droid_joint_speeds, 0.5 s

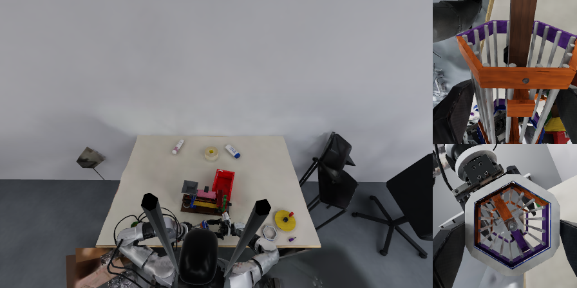R joints -51 -54 76 4 91 -17 64, 202 2 125, -9 97 21, 85 19 -50, 72. L joints -93 83 -67 -45 71 -63 -7, 177 76 109, 15 -42 -90, 93 36 -1, 67. Camera -49 -47 1061, 65 3 -76, 6 -100 1

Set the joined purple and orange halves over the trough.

[0.01, 0.03, 0.01, -0.02, -0.03, -0.02, -0.05, 0.62, 0.00, 0.00, 0.00, 0.00, 0.00, 0.00, 0.00, 0.67]
